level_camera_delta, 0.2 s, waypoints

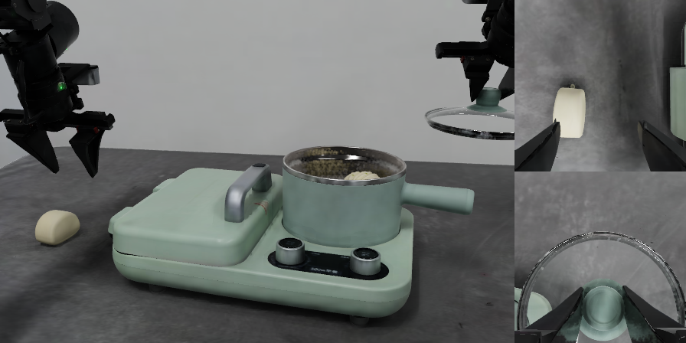R 306 115 704, 2 77 64, 100 0 -4, 30. L -261 220 717, 11 94 32, 95 0 -30, 59. Camera 337, 0 30 95, 100 0 0

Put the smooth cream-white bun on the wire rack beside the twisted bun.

R500501500500500499470 L486510501500497500501
